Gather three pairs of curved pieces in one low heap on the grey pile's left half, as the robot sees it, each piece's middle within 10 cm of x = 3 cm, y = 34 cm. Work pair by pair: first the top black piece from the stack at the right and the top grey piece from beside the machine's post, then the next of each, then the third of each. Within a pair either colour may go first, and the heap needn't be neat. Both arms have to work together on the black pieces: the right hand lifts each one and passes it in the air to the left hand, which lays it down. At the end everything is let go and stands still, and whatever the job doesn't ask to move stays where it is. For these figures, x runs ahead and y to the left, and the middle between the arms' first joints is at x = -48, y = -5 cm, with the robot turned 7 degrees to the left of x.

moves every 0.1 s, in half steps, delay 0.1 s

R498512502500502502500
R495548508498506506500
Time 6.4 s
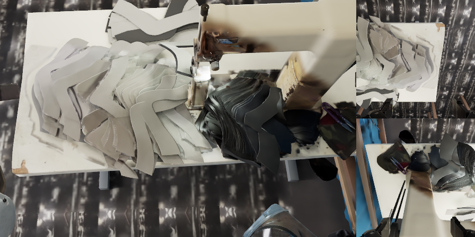C568 R591643330502587549400504496088 L405645323497588548400499495088

R487602517495512514500
R475666522491520523500
R457728519486528529500
R434782506482536535500
R442732500484530527500
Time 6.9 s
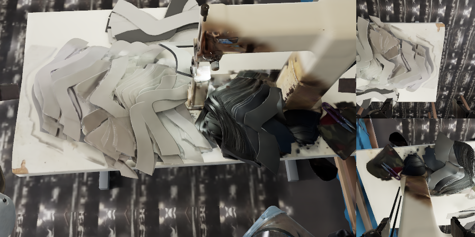C568 R589661332498588547400496504088 L405645323497588548400499495088

R422754479482534529500
R405768454480536529500
R419714457483528523500
R403730432481530523500
R396728413479532523500
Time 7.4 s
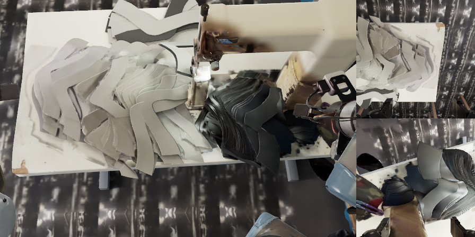C568 R577699329492592539404482522088 L405645323497588548400499495088

R417678425483526519500
R414672413483526517500
R422650413485522515500
R435620424487518511500
R454584443491514509500
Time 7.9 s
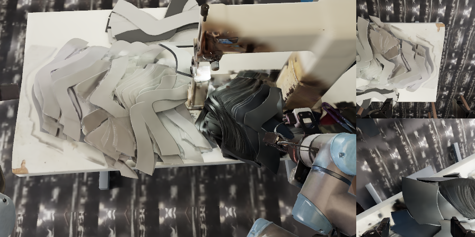C568 R563729316487594532411475538088 L405645323497588548400499495088

R472550464494508504500
R485526481
R493514490
R496506496
R498504498
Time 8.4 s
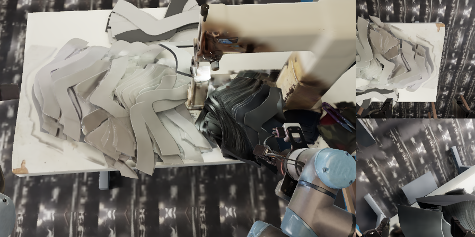C568 R560735312486594530413474542088 L405645323497588548400499495088

hold
hold
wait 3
L506506506
L521520519496498498500
L545542539492494495500
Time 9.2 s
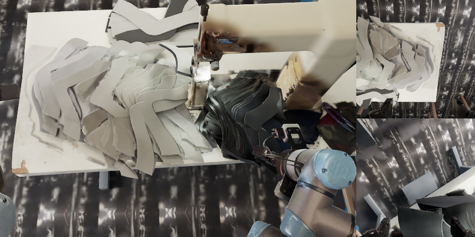C568 R560735312486594530413474542088 L406645323497588548400499495088

L576572561487490491500
L611604577483484489500
L644636587479480487500
L676666587475476490500
L643636567479480491500
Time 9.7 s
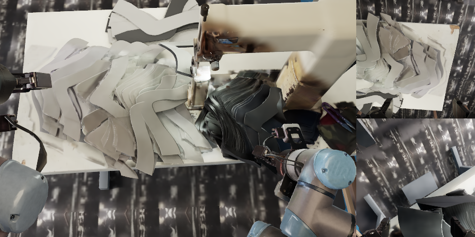C568 R560735312486594530413474542088 L418657332498591542401503489088

L662654556480478493500
L677674541478476497500
L644642527482480499500
L663666513482478501500
L674684497480474503500
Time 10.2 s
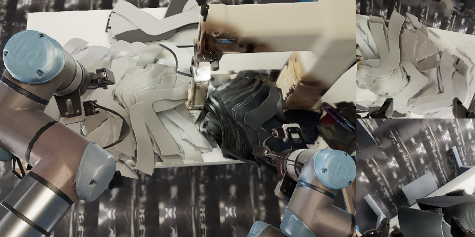C568 R560735312486594530413474542088 L443681341497595531403504477088

L640650491486480503500
L651668474484476507500
L649678456487474509500
L654692440489472511500
L619652448491478511500
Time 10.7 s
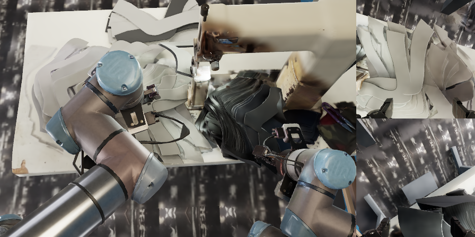C568 R560735312486594530413474542088 L468709338491597521407499464088

L608650439493478510500
L594640434495480512500
L584634430497482512500
L570618435499484512500
L551590449501488508500
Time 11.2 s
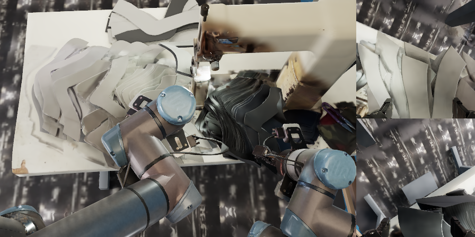C568 R560735312486594530413474542088 L483729329484597516411493455088

L532560466500492506500
L517534479500494504500
L509518489
L504508496
L502504498
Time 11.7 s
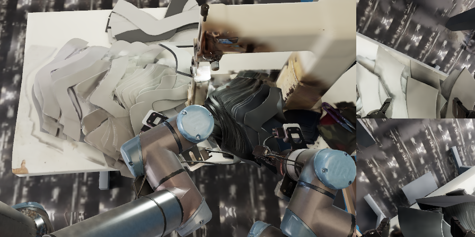C568 R560735312486594530413474542088 L488737324480597516413490451088

hold
hold
hold
hold
hold
R500502500500500500494 L500500502500500498473
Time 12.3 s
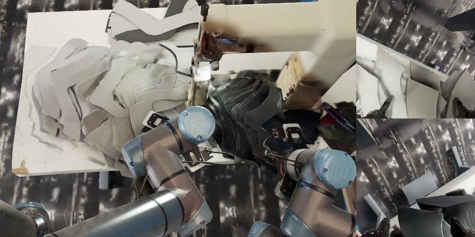C568 R560735312486594530413474542088 L488738324479597515414489451088

R500502502500500500494 L498502502500500498473
R500504504500500500494 L498504504500500498473
R500506504 L496506502
R500506504 L496508502500500500487
R500506504 L494508502
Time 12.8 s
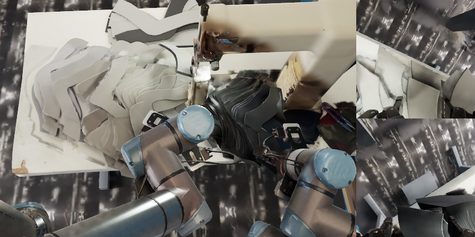C568 R560736312486594530413474542082 L488738324480597516414490451060

R500506504 L494508502
R500506504500502500500 L494508502
R500506504 L494508502
R498506504 L494508502
R498506504 L494508502
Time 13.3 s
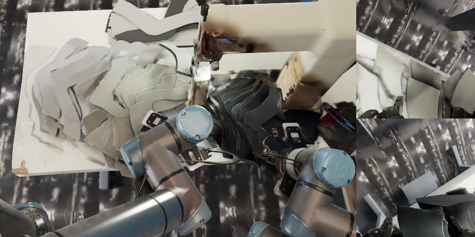C568 R560737313486594530413474542082 L487739325480597516414490451060

R498506504 L494508502
R500506504 L496508502
R500506504 L496510502
R500508504 L496510502
R498508502 L496510502
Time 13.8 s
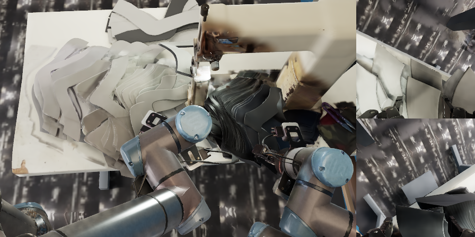C568 R560738314487594530413474543082 L487740325480597516414490451060

R498508502 L496508500
R498508502 L496508500
R498508502 L496506500
R498508502 L496506500
R500508502 L496506500
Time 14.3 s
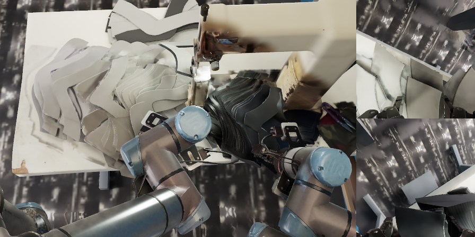C568 R559739314487594530413474543082 L487741326480597516414490451060

R500506502 L498506500
R500506502 L498506500
L498508500
L496508500
L496508500
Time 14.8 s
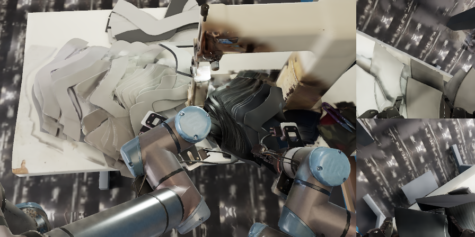C568 R559740315487594530413474543082 L487742326480597516414490451060

L496510500
L496510500
L496508500
L500500500
hold
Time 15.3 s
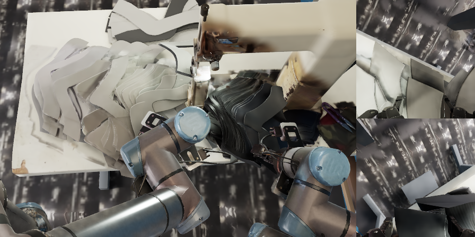C568 R559740315487594530413474543082 L487743326480597516414491451060

hold
L500496498
hold
hold
hold
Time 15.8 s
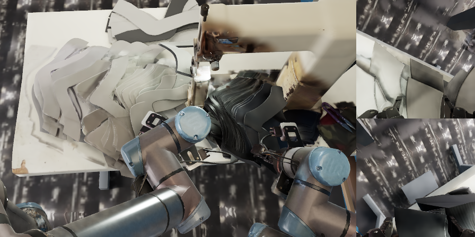C568 R559740315487594530413474543082 L487742326480597516414490451061

hold
L500498500500500498477
L500498500500500498477
L500500500500500498477
hold
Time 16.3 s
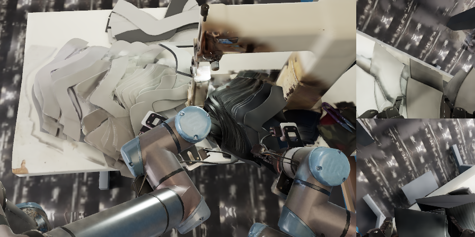C568 R559740314487594530413474543082 L487742326480597516414490451057

L498502500500500500485
L498502500500500500485
L498502500500500502485
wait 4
L498496498
L498492498
L492480497
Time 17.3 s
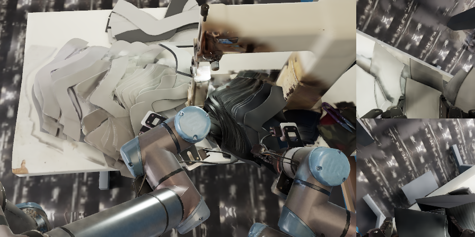C568 R559740314487594530413474543082 L487742326480597516414490451052

L484470495500498498490
L466448496500496496490
L446432498500494494490
L416412497497492492490
L392398499497490490490
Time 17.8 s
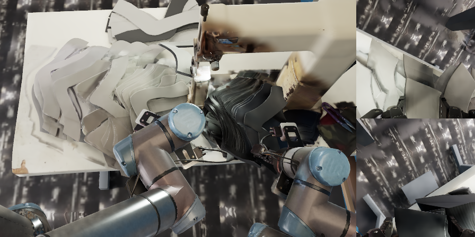C568 R559740314487594530413474543082 L481735325481597515414491449052

L374390500495490488490
L362386503495488488490
L354386504495488486490
L388414503497492490490
L386412503497492490490
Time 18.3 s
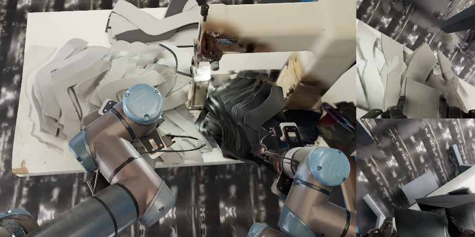C568 R559740315487594530413474543082 L464721326485598512417494445052

L382412506497492490490
L370404506495490488490
L374408508497490488490
L382414508497490490490
L414438506497492492490
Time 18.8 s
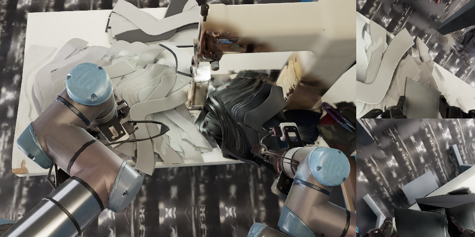C568 R559740315487594530413474543082 L446708327490599509419497441052

L444458504500496496490
L470476502
L486486501
L496492500
L498494500
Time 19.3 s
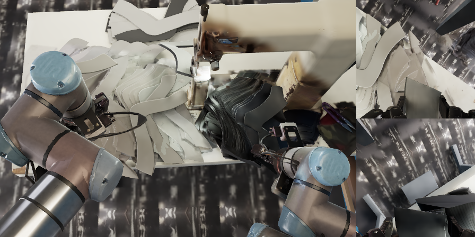C568 R559740315487594530413474543082 L437702327492599509421499439052

L500496500
hold
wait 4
L498506504498500498490
L491520517492504495490
L478542535485510489490
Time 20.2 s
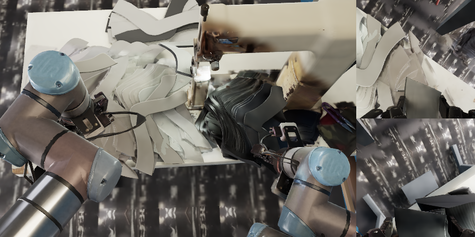C568 R559740315487594530413474543082 L437701327492599509421499439052

L459568555479516481490
L439594572474520474490
L419614585474524466490
L404628588477524459490
L393630583483522457490
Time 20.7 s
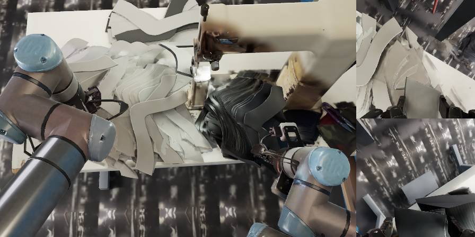C568 R559740315487594530413474543082 L430712335503600498416501446052

L396620571489518461490
L413594554494514468490
L440564534499510478490
L463538518499506486490
L481522509500502494490
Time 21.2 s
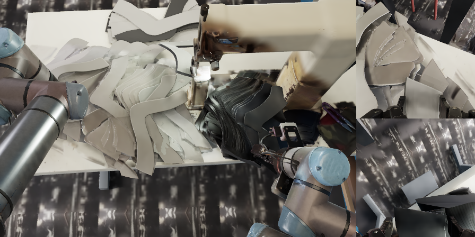C568 R559740315487594530413474543082 L417727345520597491413514453052

L490512505
L494506502
L496504502
hold
hold
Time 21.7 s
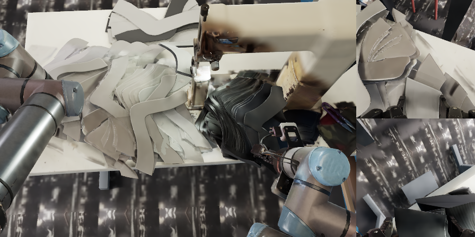C568 R559740314487594530413474543082 L415729346522597491413516454052

hold
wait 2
R500498500500500500474 L502498498500500500514
R500498500500500500474 L502496498500500500514
R500498500500500500474 L500496498500500500514
L500496498500500500514
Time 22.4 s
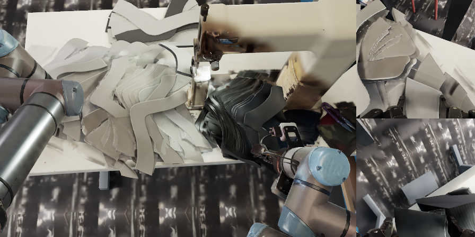C568 R559739315486594530413474542071 L415729346522597490413515454059

R502498498500500500485 L500496500500500500508
R500498498500500500485 L500496500
R498494498500500500485 L500494500
R496490496 L500490500
R490480495500498500490 L502484498
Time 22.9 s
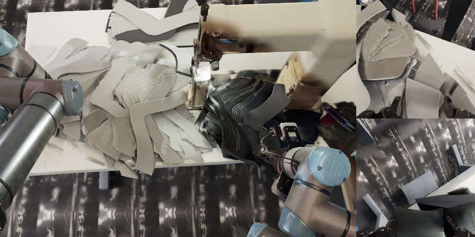C568 R559739314486594530413474542071 L415729346522597490413515454066

R483470491500494500490 L504478498
R471452480500484500490 L512464495498500502500
R458438469500472500490 L518452493494498502500
R435422454500458502490 L529436486490496507522
R414412441500448502490 L537422482489494509522
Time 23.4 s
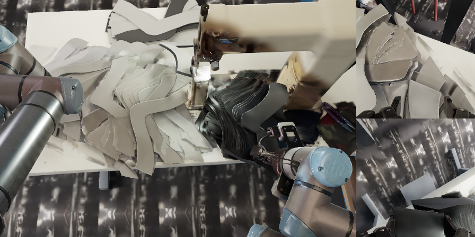C568 R555733312484594529410474536071 L417724345522597489413514453066

R396406437500440502490 L548414475485494511522
R381404434498436502490 L556408470483492513521
R372404442498434502490 L566406466479492515507
R365406451498434502490 L572404463477490516500
R359406465500432502490 L580404461475490518500
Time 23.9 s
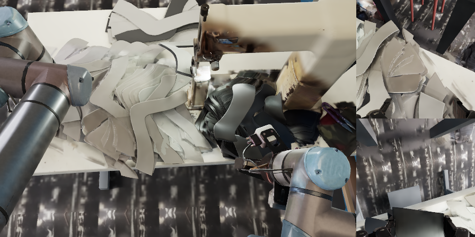C568 R541720304476594522404473509071 L424712342517597482414505450088

R356408477500432502490 L583404456475488520500
R355408493498432502490 L589406454473488520500
R354410506498432502490 L593406452471488522500
R353408520498436502490 L601404447470486524500
R352408532498438502490 L607404445468486524500
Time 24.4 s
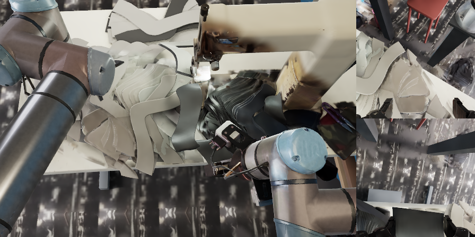C568 R520706301469594512407472476071 L436698335508595470417490445088

R349404544500452502490 L616402440464484526500
R384428538500466502490 L591426454471488522500
R383426544500478500490 L597424452469488522500
R395434545500488500490 L589432454471488522500
R399434547500492500490 L591432454471488520500
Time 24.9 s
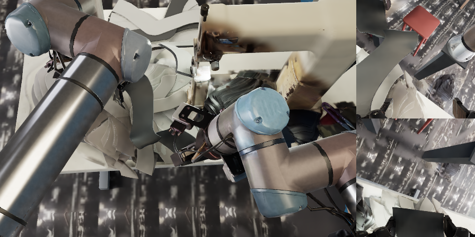C568 R500693306466594504415472455071 L451684328500589455424471442088

R422450537 L572450465479490515500
R500500500500500500490 L500500500500500500500
L500500500
R515512491 L484510507
R515512491 L484510505
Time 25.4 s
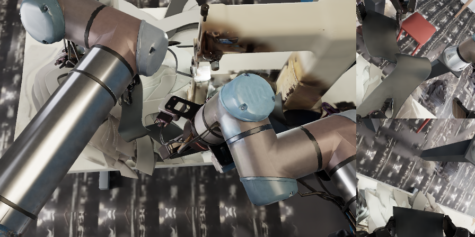C568 R496690308466594504416472454071 L455681326498587451426466442087

R510508495 L490506503
R504506498 L494504500
R502504500 L498504500
hold
hold
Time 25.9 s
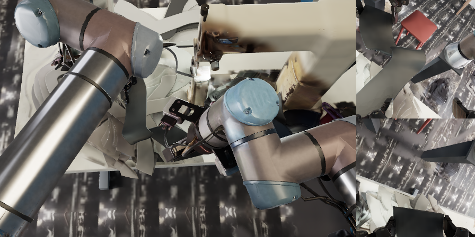C568 R497691307466594504416472454071 L454681326498588452425467442087

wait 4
L500494504
L500490506498500502500
L509476509496498502500
L517466511496498504500
L526470504494496504500
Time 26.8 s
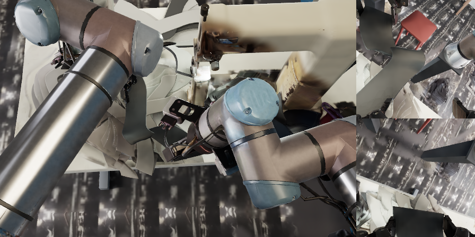C568 R497691308466594504416472454071 L454681327498588452425467442087

L536476496494496504500
L541484489494498504500
L543492485496498504500
L541494483496498502500
L539496483
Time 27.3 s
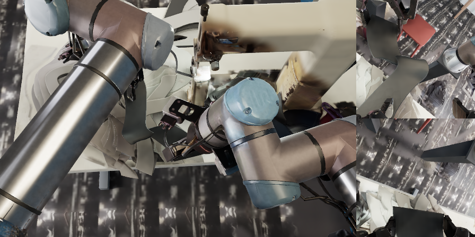C568 R497691308466594504416472454071 L459677326497586450427463442087

L535498484496498502500
L529498488
L527500488
L523502488496498502500
L523504488
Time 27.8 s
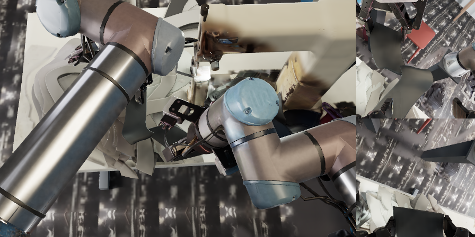C568 R497691308466594504416472454071 L464677324496585448428462442087

L521506489
L519506489
L517506489498498502500
L515506489
L513504491
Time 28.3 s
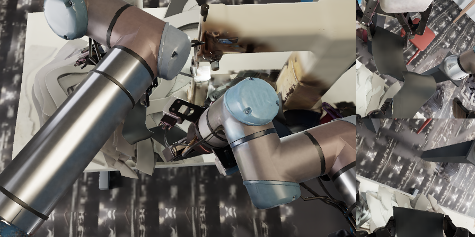C568 R497691308466594504416472454071 L467677322496585447428461442087

L513504491
L511504491498500502500
L512502493
L510502493
L510502493
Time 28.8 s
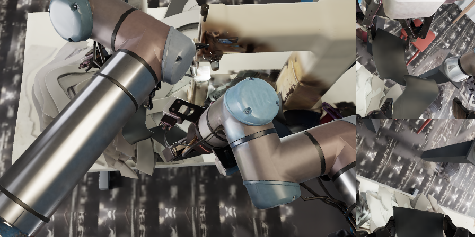C568 R497691308466594504416472454071 L469678321495585447429460442087

L508504495
L508504495
L508504495
L508504495
L508504495498498500500
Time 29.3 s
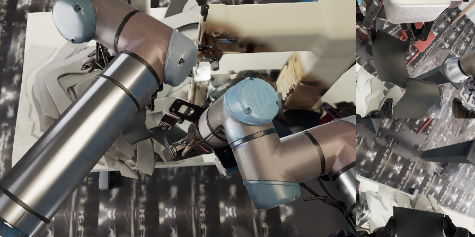C568 R497691308466594504416472454071 L470678320495584447429459442087

L508502495
L508502495
L510502495
L508502495
L506502496
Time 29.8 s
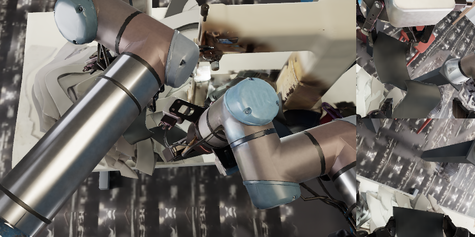C568 R497691308466594504416472454071 L471678320495584446429459442087

L504502498
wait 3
L499520490
L494556470498504500500
L491574458
L492564462
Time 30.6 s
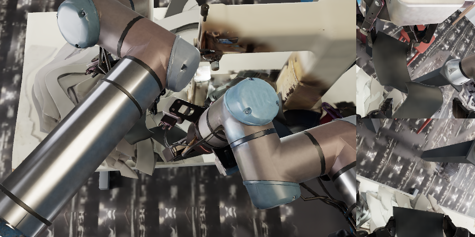C568 R497691308466594504416472454071 L471681318495584446429459442087

L494546472
L497526484
L497512492
L500504498
hold
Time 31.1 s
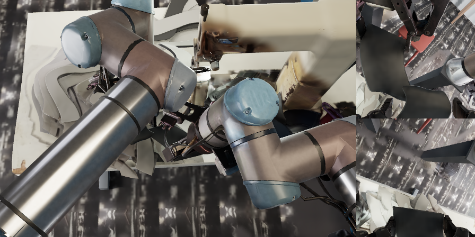C568 R497691308466594504416472454071 L470689314494584445429458444087

L500496502
L500494504
L500494504
L500494504
hold
hold
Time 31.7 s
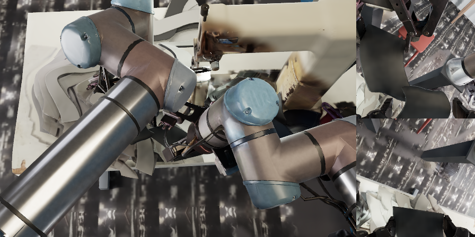C568 R497691308466594504416472454071 L470688314495584445428459444087

hold
hold
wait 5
L500502498500500500493
L500500498500500500493
L500500498500500500470
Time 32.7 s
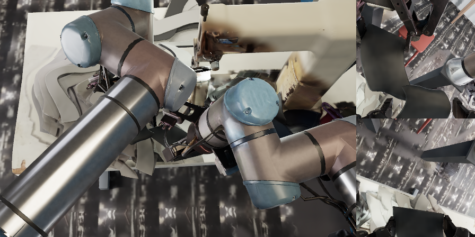C568 R497691308466594504416472454071 L470688314494584445429458444087

L500498500500500500470
L502498500500500500476
L502496500500500500477
L502498500500500500479
L502498500500500500479
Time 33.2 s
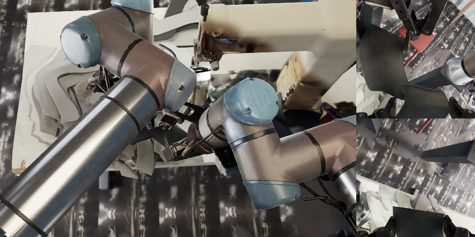C568 R497691308467594504416472454071 L470688314494583445429458444078

L502498500500500500479
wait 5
R500498500500500500514
R500498500500500500507
R500496500500500500507
R500496500500500500507
R506488498
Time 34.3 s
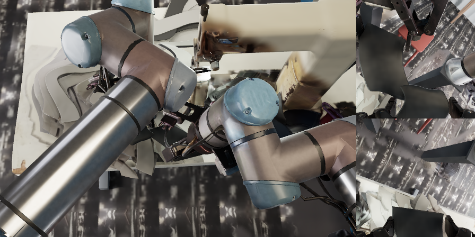C568 R497691308466594504416472454079 L470688314494583445429458444078

R514480493
R529462486
R545444481
R539452483
R529464488
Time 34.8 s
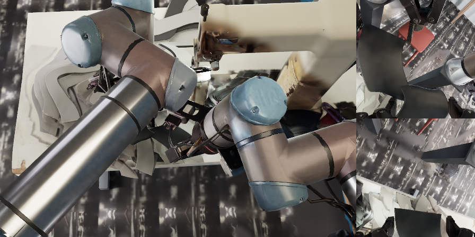C568 R501686306467594503416472454077 L470688314494584445429458444078

R518478493
R508488495
R504494498
hold
hold
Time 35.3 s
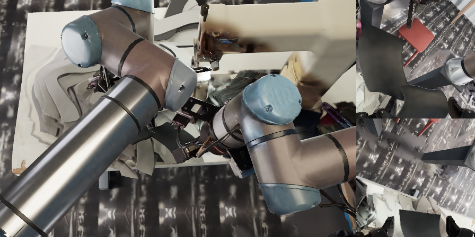C568 R503683305467594504416472454077 L470688314494584445429458444077

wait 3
L498502506500502498490
L491510519502504496490
L483520541503508490490
L468534566505514484490
L452548593507520478490
